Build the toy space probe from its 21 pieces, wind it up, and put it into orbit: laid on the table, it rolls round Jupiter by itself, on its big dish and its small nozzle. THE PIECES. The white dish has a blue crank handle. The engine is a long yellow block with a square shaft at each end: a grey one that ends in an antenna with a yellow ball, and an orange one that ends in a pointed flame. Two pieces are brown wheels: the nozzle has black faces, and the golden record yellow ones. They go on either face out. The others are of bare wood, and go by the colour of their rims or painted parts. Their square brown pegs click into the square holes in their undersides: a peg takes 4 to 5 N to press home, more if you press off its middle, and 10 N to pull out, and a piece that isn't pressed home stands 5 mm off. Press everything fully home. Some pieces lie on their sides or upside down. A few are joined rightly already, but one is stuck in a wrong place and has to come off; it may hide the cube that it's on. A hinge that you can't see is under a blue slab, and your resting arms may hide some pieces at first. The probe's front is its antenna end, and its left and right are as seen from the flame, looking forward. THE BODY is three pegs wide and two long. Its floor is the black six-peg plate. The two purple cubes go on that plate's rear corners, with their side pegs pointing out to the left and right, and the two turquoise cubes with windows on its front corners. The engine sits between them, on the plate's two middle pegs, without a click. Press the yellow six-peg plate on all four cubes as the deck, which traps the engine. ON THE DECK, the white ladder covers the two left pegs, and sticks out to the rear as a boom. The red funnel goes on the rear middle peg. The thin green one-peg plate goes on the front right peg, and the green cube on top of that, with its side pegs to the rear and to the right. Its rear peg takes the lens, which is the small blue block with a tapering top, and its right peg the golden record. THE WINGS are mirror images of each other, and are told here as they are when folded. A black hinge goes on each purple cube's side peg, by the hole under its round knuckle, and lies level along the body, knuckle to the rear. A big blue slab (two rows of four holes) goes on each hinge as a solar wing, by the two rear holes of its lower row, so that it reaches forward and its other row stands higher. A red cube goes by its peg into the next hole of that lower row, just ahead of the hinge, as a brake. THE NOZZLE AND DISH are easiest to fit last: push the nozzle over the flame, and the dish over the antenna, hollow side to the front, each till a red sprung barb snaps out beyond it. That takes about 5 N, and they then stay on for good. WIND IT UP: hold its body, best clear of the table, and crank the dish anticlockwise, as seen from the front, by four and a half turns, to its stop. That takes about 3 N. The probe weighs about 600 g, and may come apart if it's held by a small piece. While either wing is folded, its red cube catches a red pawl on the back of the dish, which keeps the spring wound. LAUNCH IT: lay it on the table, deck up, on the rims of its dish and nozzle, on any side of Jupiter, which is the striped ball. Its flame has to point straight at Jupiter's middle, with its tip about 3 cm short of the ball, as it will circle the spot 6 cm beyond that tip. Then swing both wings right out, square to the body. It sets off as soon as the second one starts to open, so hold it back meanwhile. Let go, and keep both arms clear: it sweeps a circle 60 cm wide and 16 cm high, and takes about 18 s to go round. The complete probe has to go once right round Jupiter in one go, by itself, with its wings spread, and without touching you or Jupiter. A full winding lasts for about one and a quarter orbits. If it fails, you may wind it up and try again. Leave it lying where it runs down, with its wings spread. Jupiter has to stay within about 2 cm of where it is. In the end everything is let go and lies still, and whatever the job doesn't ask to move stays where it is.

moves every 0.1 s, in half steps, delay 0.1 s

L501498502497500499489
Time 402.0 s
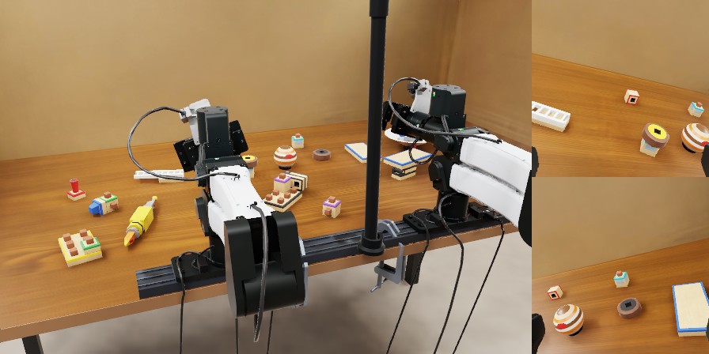C524 R575581535457504590586531540095 L468584497481508598593471520096

L503496501496502501489
L505490504487502499494
L509478506483504500500
L512458514477506501500
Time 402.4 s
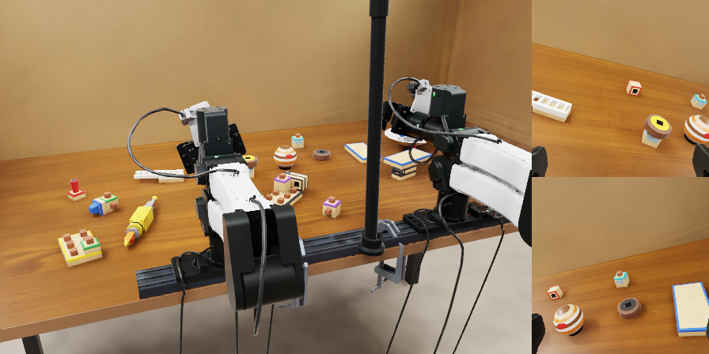C524 R575581535457504590586531540095 L469587498482515597593470521086

L511446519476508504500
L510446529470510506500
L510448537467510505500
L512452545467512508500
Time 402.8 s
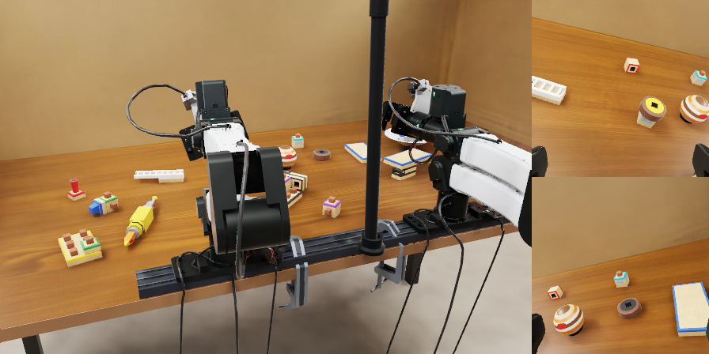C524 R575581535457504590586531540095 L471583501488535593593472523086

L512456553467512508500
L512464560466514511500
L511468565466514511500
L513476569467514512500
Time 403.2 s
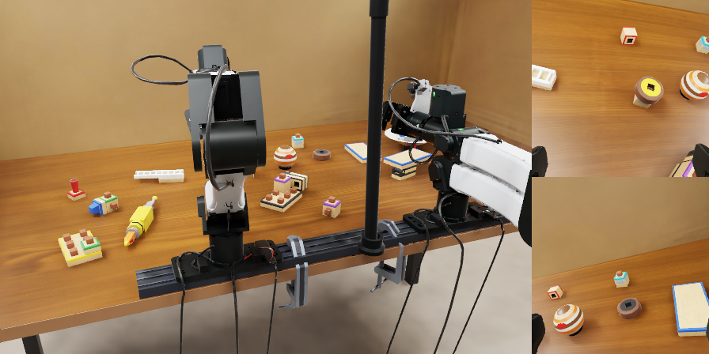C524 R575581535457504590586531540095 L474581509494557582595478522086

L513484573469516511500
L516494576469516511500
L518500580469518511500
L522512579469518511500
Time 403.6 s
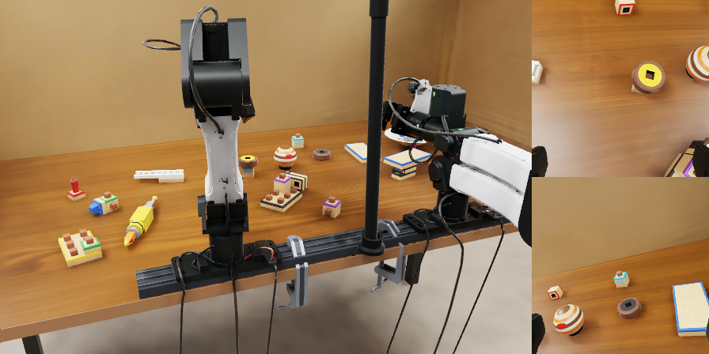C524 R575581535457504590586531540095 L476584520499576565597486518086

L524520578471518510500
L517510556481514508500
L517516554482514510500
L521522556480514509500
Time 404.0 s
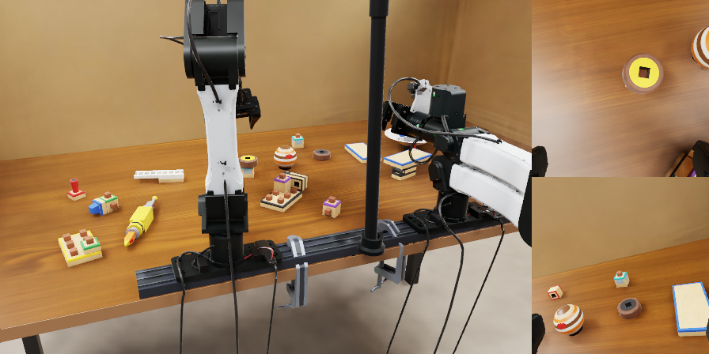C524 R575581535457504590586531540095 L480590529501587549599492513086

L520524554481514508500
L517530546481514508500
L515524540486512507500
L516520542488512508500
